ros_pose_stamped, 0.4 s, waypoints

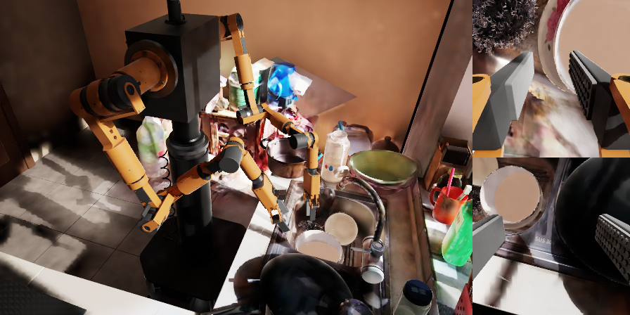R 434 -187 334, 50 13 -86, 25 -97 0, 73. L 493 71 146, 14 -23 -96, 48 -83 27, 32. Base. Camera 539 -961 1105, -28 78 -56, 94 34 0
right_pose: {position: {x: 0.4340, y: -0.1867, z: 0.3337}, orientation: {x: -0.956, y: -0.123, z: -0.264, w: 0.036}}
right_gripper: {position: 0.0726}
left_pose: {position: {x: 0.4930, y: 0.0710, z: 0.1457}, orientation: {x: 0.957, y: 0.257, z: 0.035, w: 0.132}}
left_gripper: {position: 0.0317}
base: {forward: 0.0000, left: 0.0000, turn_left: 0.000}

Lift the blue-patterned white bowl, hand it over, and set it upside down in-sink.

left_pose: {position: {x: 0.5051, y: 0.0533, z: 0.0723}, orientation: {x: 0.957, y: 0.254, z: 0.034, w: 0.135}}
left_gripper: {position: 0.0318}
base: {forward: -0.0002, left: 0.0001, turn_left: 0.000}
